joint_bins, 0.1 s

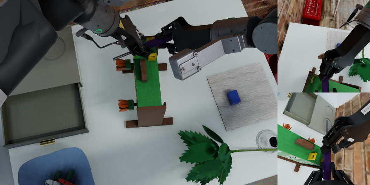R joints 64 70 -65 -110 18 8 46, 467 -132 274, 44 62 -66, 78 10 61, 17. L joints -105 16 105 -72 -73 47 -48, 468 -87 285, -4 -49 -87, -99 -12 12, 34. Camera 157 14 980, 28 -8 -96, -28 -96 0

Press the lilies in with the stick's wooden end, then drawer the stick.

128 128 128 128 128 128 128 0 129 127 128 128 128 128 129 115
